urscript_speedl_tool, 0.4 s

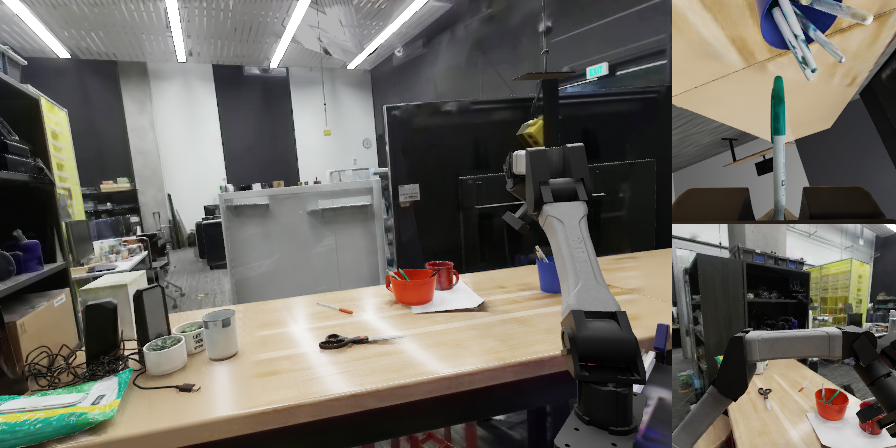R 651 100 912, 80 58 15, 3 -29 96, 7. Camera 359, -1 11 99, 100 8 0

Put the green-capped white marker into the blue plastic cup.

speedl(in_tool([0.032, -0.002, 0.016, 0.00, -0.01, 0.00]), a=5)
rq_move(252)
